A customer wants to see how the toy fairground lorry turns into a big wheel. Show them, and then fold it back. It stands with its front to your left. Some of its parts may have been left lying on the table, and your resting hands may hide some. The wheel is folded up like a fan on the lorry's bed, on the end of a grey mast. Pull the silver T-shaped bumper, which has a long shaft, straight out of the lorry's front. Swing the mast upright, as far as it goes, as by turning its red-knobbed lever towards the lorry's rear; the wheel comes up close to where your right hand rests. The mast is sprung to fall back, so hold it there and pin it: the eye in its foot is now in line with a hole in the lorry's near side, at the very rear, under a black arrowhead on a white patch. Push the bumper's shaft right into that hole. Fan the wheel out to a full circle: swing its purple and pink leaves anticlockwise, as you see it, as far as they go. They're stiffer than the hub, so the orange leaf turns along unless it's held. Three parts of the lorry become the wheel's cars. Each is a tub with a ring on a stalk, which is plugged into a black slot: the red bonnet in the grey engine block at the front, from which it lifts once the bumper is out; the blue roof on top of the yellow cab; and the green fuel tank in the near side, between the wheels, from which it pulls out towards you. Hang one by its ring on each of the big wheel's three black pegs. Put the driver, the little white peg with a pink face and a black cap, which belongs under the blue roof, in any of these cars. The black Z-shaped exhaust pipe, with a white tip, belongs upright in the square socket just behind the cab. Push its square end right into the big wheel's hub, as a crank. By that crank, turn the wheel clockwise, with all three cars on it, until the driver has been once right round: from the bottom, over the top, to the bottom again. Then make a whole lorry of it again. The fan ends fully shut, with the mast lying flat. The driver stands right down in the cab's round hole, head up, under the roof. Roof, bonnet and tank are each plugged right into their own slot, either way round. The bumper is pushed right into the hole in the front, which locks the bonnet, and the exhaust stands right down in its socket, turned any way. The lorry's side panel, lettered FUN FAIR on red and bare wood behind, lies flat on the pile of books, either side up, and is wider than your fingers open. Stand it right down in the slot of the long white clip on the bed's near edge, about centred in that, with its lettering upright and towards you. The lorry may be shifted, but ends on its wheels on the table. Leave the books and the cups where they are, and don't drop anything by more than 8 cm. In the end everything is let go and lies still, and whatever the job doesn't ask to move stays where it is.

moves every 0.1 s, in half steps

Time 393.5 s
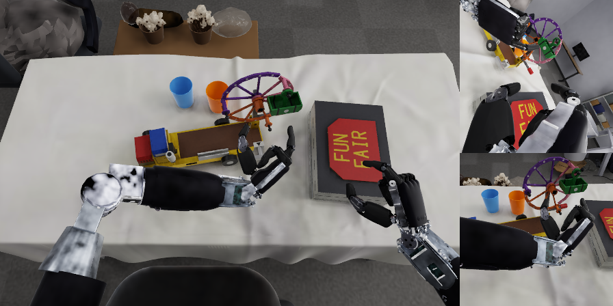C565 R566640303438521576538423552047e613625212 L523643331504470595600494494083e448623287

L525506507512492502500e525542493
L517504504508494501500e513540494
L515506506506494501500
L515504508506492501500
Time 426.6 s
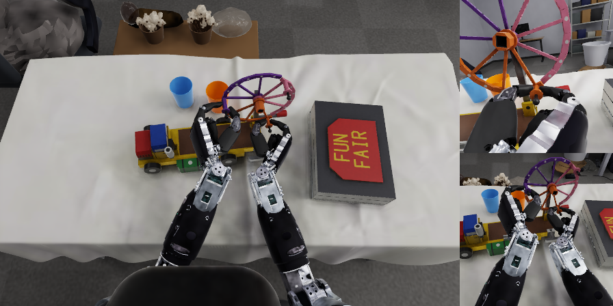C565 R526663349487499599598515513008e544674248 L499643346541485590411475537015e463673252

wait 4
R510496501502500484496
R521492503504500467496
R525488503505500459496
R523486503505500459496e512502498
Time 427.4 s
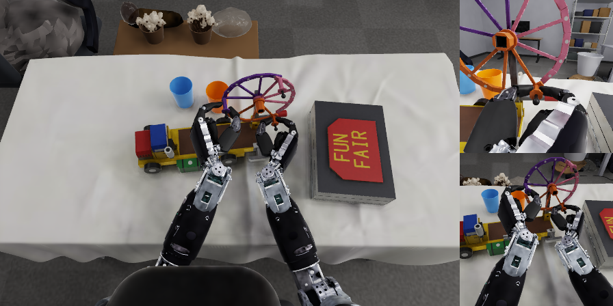C565 R530661349487500599599491513008e549674249 L499643346541485590411475537015e463673252

R521484503505500461496e503502496
R519486504503502465496
R519482504505500461496
R518480502505500461496
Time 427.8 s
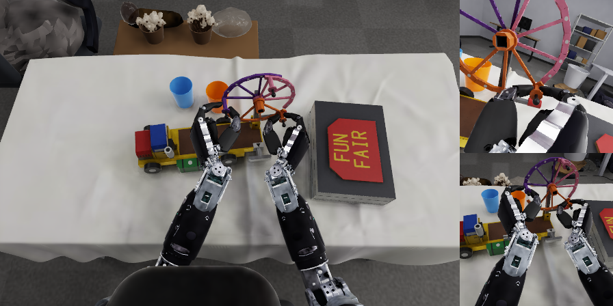C565 R534658350487500599592464512008e553674249 L499643346541485590411475537015e463673252

R516478502505500461496e516498502
R514478502505500461496e512498500
R512478502505500463496
R510476503505500461496
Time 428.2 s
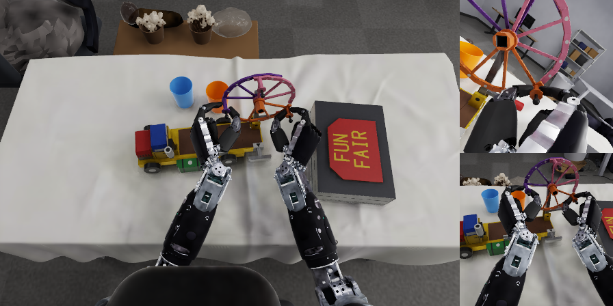C565 R537653350487500599578438510008e559673250 L499643346541485590411475537015e463673252

R508474503505500461496
R508474501505500461496
R506474501505500459496
R504474501507500459496e532484510
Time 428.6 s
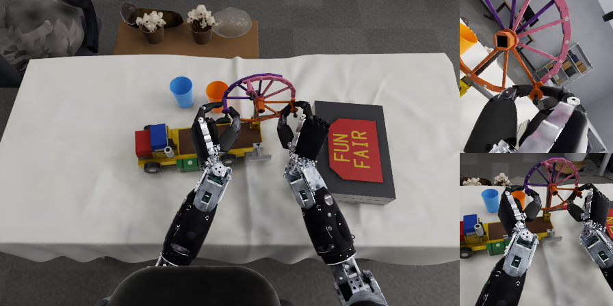C565 R538647350487500599557418507008e567670252 L499643346541485590411475537015e463673252

R502472502507500461496e530484510
R500472500505500463496
R498472500505500461496
R496472501505500459496
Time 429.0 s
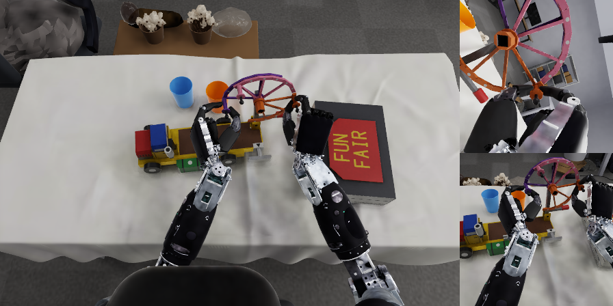C565 R538642350487500599532405504008e574666254 L499643346541485590411475537015e463673252

R494474501505500461496
R492474501507502461496
R490474499507502461496
R488472500505500461496
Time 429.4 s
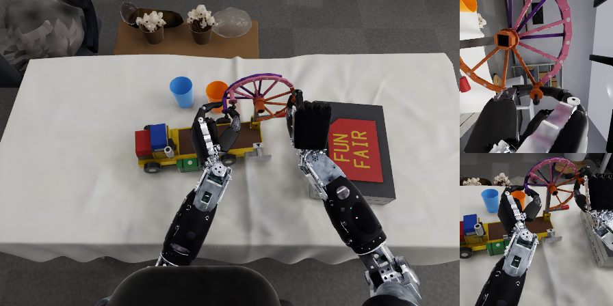C565 R536637350487500599504400500008e581659258 L499643346541485590411475537015e463673252

R486474500505500459496
R484476498507500459496
R484476498507500461496
R482478498505500461496
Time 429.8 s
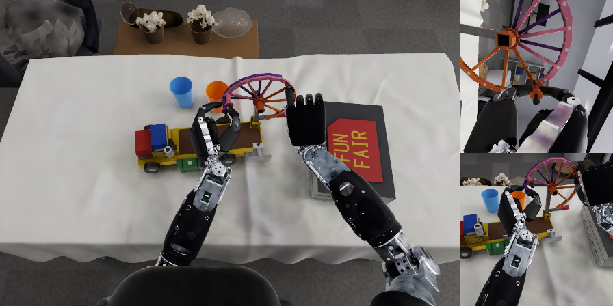C565 R533632349488500599475403497008e587651261 L499643346541485590410475537015e463673252

R480480499505498461496
R477480497507498461496
R475482497507500461496
R475484497507500459496
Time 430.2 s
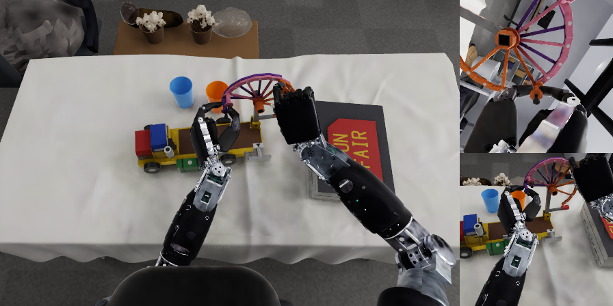C565 R529629349488500599449414494008e590643265 L499643346541485590410475537015e463673252

R473486498507498459496
R473488496505498461496
R471490496505500461496
R471492496507500461496
